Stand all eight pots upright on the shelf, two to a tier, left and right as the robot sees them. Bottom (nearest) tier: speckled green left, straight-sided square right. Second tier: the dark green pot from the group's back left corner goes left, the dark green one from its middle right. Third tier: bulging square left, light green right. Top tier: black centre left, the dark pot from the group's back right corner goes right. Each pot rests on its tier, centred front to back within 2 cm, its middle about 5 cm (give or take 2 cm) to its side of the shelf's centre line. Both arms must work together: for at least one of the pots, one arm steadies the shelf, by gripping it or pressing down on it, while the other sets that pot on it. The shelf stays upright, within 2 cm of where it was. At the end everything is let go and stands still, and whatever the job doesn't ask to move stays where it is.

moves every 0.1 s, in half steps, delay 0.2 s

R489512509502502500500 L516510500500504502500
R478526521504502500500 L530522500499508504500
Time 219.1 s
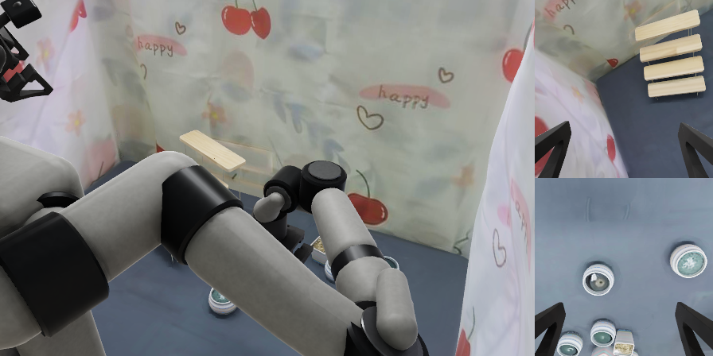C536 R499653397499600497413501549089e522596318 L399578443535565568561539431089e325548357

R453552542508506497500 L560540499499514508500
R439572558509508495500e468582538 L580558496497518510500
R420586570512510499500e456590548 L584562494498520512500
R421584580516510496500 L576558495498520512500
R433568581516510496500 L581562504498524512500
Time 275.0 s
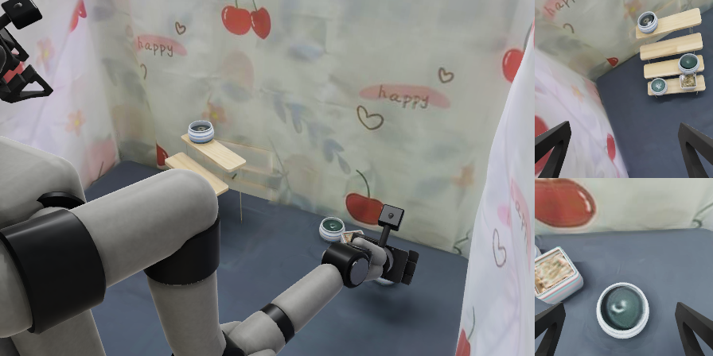C536 R563680437538556573589500454089e478641347 L399579443534565568561539431089e324551356

R508558513
R510552517
R510538519
R508522517
R506516513
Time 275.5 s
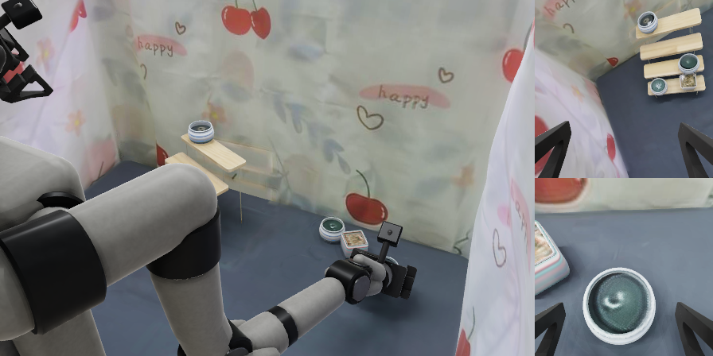C536 R565694439537557573589500454089e481639350 L399579443534565568561539431089e324551356

R503508508
hold
hold
hold
hold
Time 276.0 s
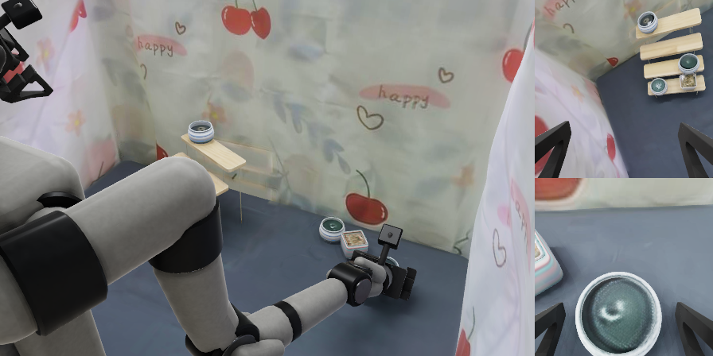C536 R566696440537557573589500454089e483638353 L399579443534565568561539431089e324551356

hold
hold
hold
R500500500500500500460
R500500500500500500460
R500500500500500500460
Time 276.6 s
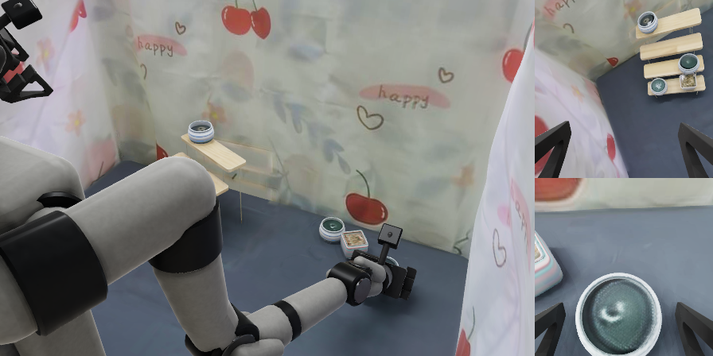C536 R566696441538557573589500454076e483638353 L399579443534565568561539431089e324551356

R500500500500500500460
R500500500500500500460
R500500500500500500460
R500484498
R500468496
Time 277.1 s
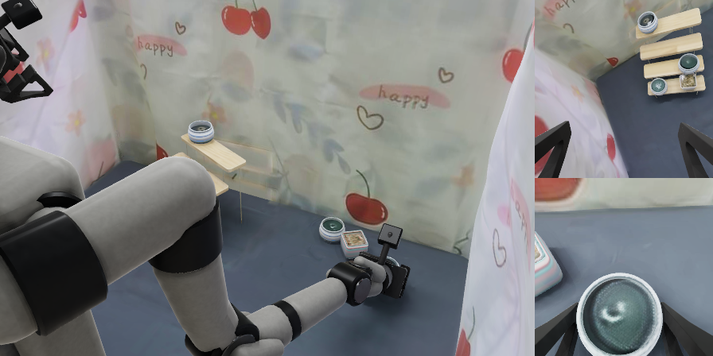C536 R566696441538557573589500454062e482638352 L399579443534565568561539431089e324551356

R497438494
R491418495
R456414516500494502490
R423422532500494502490
R395434545500494502490
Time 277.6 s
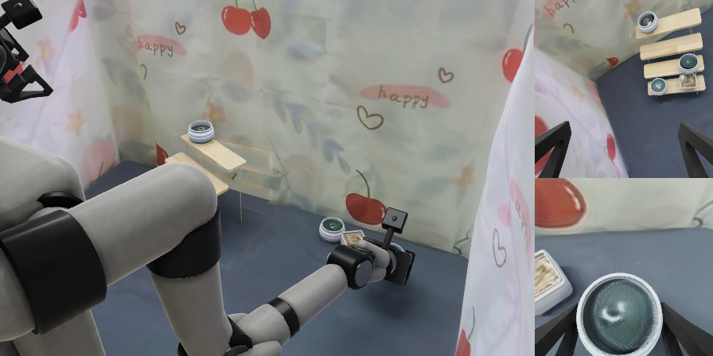C536 R565678440540556573588499453062e479640350 L399579443534565568561539431089e324551356

R385448548499496504490
R387446548498496502490
R391438548500496502490
R391434550500496502490
R393434549500496502490
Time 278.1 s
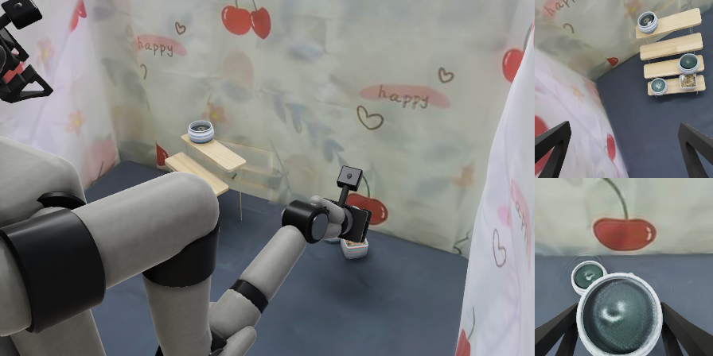C536 R538662453536557574590500457062e470642351 L399579443534565568561539431089e324551356

R393436549500496502490
R394434551500496500490
R390436554500494500490
R388438554
R386448554500496502490
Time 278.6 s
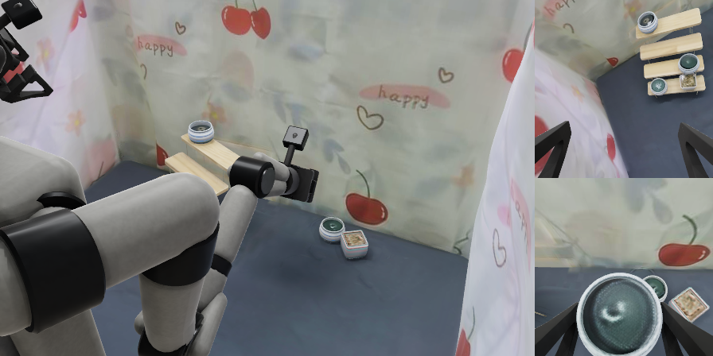C536 R510647466533557576592499461062e462640359 L399579443534565568561539431089e324551356

R380458559500494502490
R384472555
R388482552498496502490e426468539
R405492544e431472529
R418500538501496506490
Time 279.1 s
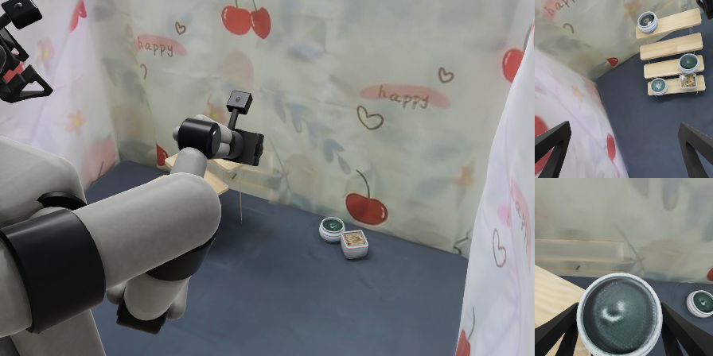C536 R483636479532556576593498463062e451635369 L399579443534565568561539431089e324551356

R445502527
R462500517
R479498509
R488496503
R494498501
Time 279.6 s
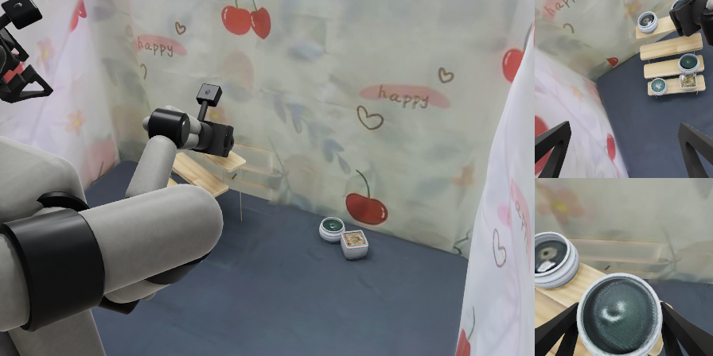C536 R470637485529557577594500465062e442631374 L399579443534565568561539431089e324551356

R494500501
R494498501
R496498500
R494498501
R494498501
R494498501
R494498501
R494498501
R496498500
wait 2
R507510507
R516522514
R520536518
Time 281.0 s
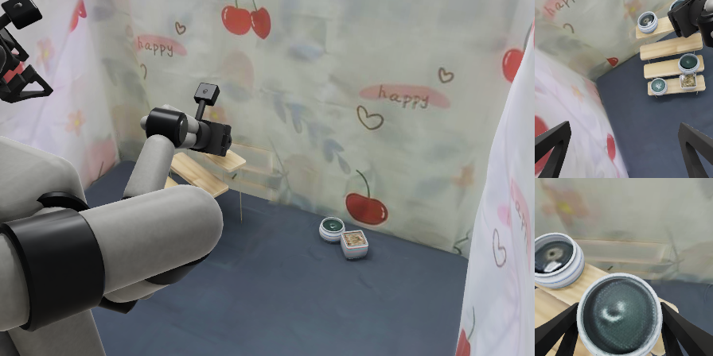C536 R470637486529557577594500465062e442630374 L399579443534565568561539431089e324551356

R516538518
R510526515
R505520507
R500510504
R498506502
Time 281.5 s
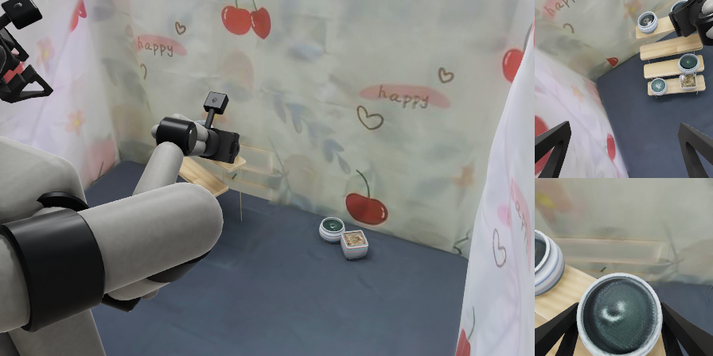C536 R474644489530557577593500464062e443630375 L399579443534565568561539431089e324551356

R500504502
R500504502
R500504502
R500504502
hold
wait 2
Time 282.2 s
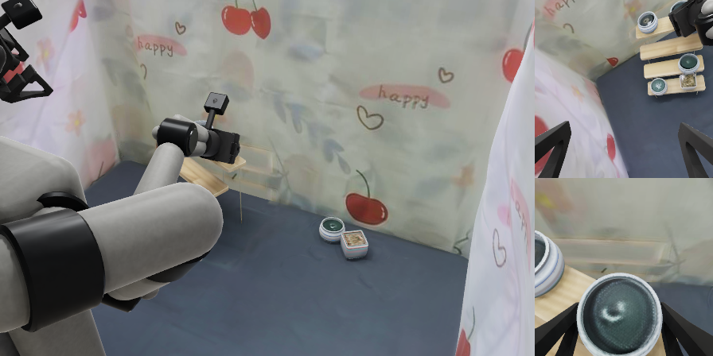C536 R474644489529557577593500464062e443630375 L399579443534565568561539431089e324551356

hold
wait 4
R500500500500498500524
R500500500500498500524
R500500500500500498522
R500502498500500500505
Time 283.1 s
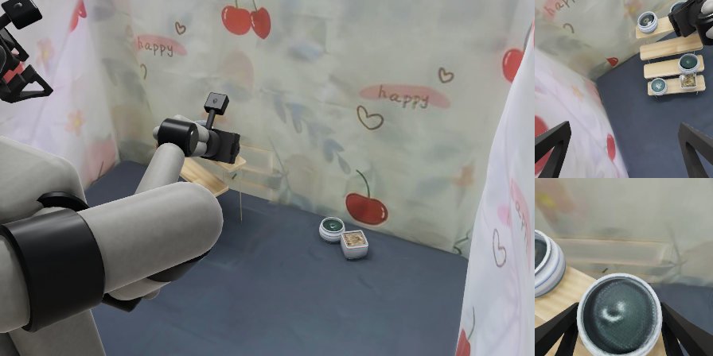C536 R474644489528557577594500466080e444630375 L399579443534565568561539431089e324551356

hold
R500504498
R500504498
R495486493
R491472489
R482458486
R480456484
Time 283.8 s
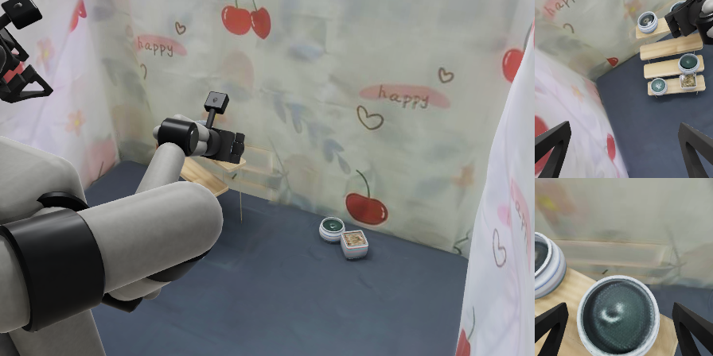C536 R473641489528556578594501466084e444630375 L399579443534565568561539431089e324551356

R495456476
R508460471498500500500
R536474451498496498500
R553484437496490499500e537530469
R578512432496488499500e557538457
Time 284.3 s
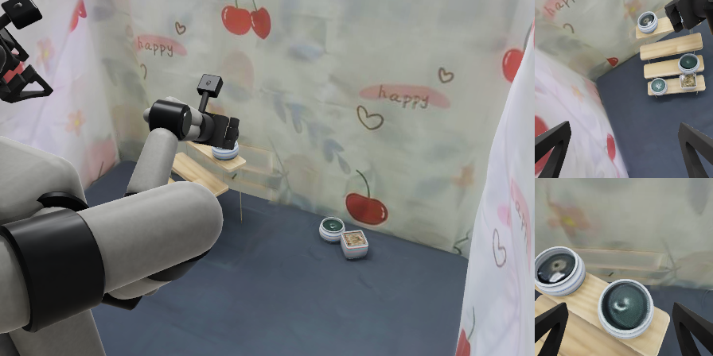C536 R473630483526555579595502468084e446631373 L399579443534565568561539431089e324551356

R595534434496490499500
R607564440496488497500
R606576449496486497500
R613580456498486496500
R608580460498486498500
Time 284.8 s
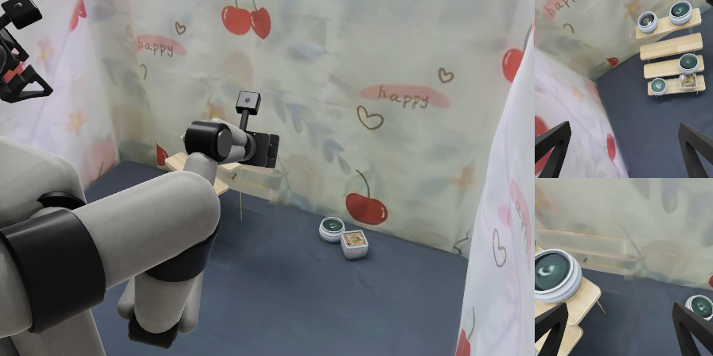C536 R497639469517556581598501479084e461639361 L399579443534565568561539431089e324551356

R606584465498486498500
R601592465496486500500
R603592465496488500500
R605588467496488500500
R599582472498488500500
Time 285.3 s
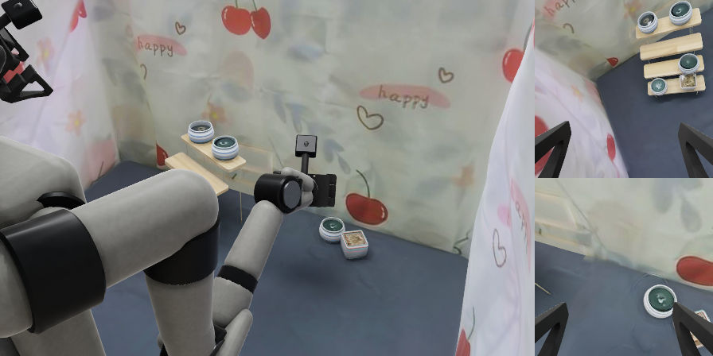C536 R524658461508556583600500491084e475641350 L399579443534565568561539431089e324551356

R598576474500490498500
R582564478498492498500
R566552482498492500500
R545530490500494500500
R533518494
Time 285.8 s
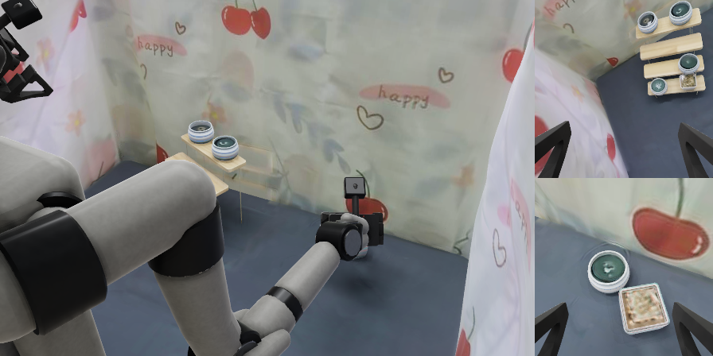C536 R546677455500557582600500500084e485638349 L399579443534565568561539431089e324551356

R514510496
R504504498
R500502496
hold
R500504496
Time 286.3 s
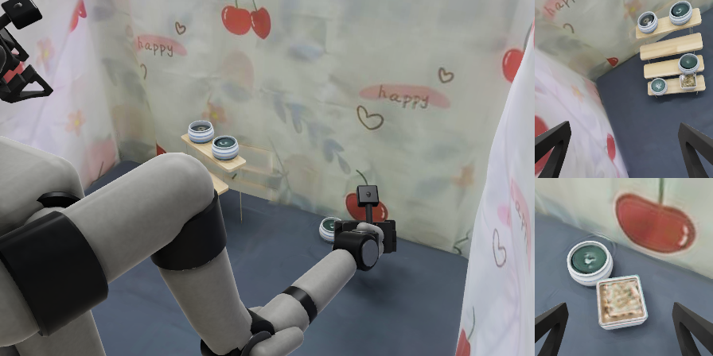C536 R550679454499557582600499501084e489635351 L399579443534565568561539431089e324551356

R500504498
R500504496
R500504496
R500506496
R500506496
R500506496
R500504498
R500504498
hold
R500514504500498500500
R499528510
R498546518
R497554527
R498550531
R499538528500498500500
R503522524
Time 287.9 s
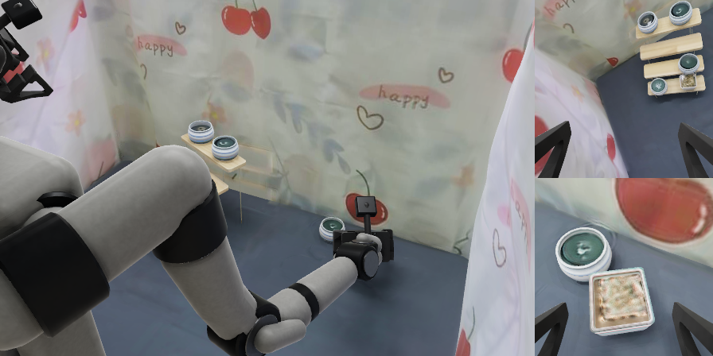C536 R550691458497557582600501503084e491631357 L399579443534565568561539431089e324551356

R508512519
R504502514
R499496510e501494508
R500496504
R498506498
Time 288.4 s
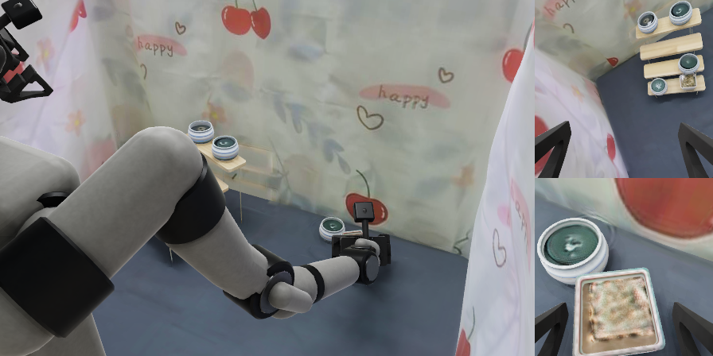C536 R551693461497556583600500504084e495622366 L399579443534565568561539431089e324551356

R498510496
R498508498
R498506498
hold
R498504500
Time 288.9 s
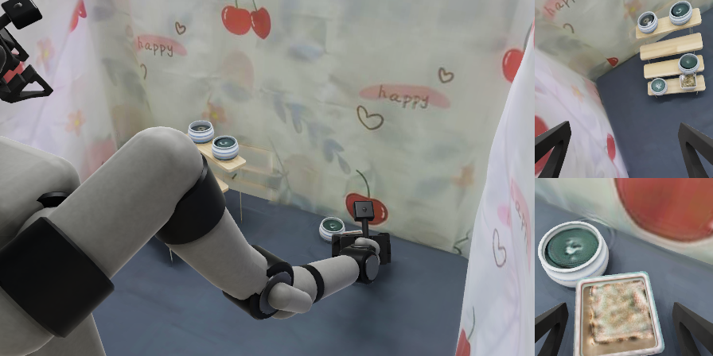C536 R550695461496557582600500504084e495623366 L399579443534565568561539431089e324551356

R498506500
R498504500
hold
hold
R498504500
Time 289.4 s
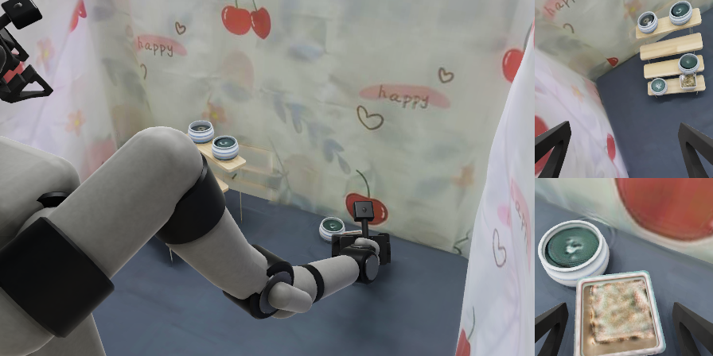C536 R550694461496556583600500504084e495623366 L399579443534565568561539431089e324551356

R498506498
R500504498498502500460
R500504498498502500460
R498504500500500500460
R498504500500500500460
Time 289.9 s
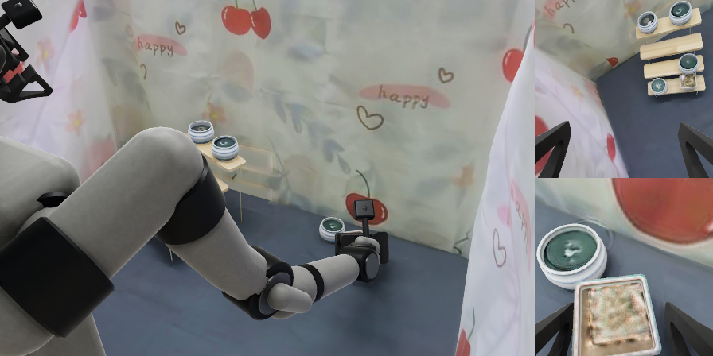C536 R551694461497557582600500503055e495623366 L399579443534565568561539431089e324551356

R496504500500500500460
R498502500500500498460
R500490496
R501474492
R502452488
